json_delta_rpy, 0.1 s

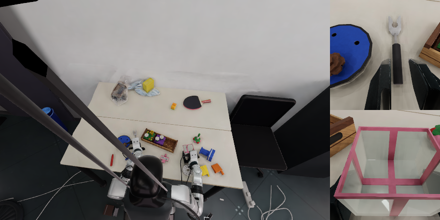R 315 -215 15, 91 25 -34, 26 -96 0, 70. L 333 153 40, 81 30 -50, 33 -94 -2, 22. Camera -119 -57 1012, 62 3 -79, 8 -100 3

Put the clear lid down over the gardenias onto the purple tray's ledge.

{"right": {"position": {"x": 0.0, "y": 0.6, "z": 7.0}, "rotation": {"roll": -0.4, "pitch": 0.5, "yaw": 0.4}, "grip": 0.77}, "left": {"grip": 0.25}}
